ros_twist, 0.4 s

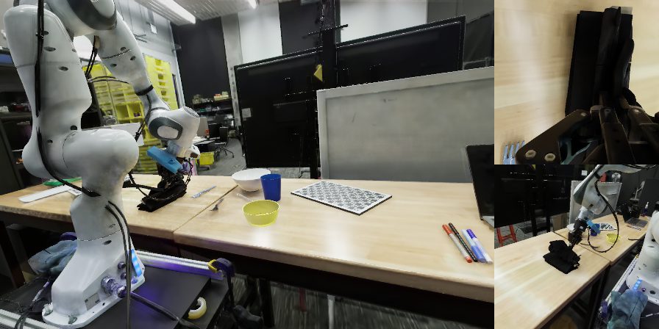R 394 128 89, 1 57 -82, 3 82 57, 9. Camera -385 -563 358, 91 36 -22, 34 -93 -12

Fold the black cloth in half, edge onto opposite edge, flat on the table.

twist: {linear: {x: 0.005, y: 0.039, z: 0.040}, angular: {x: -0.86, y: 0.11, z: 0.00}}
gripper: {position: 0.000}
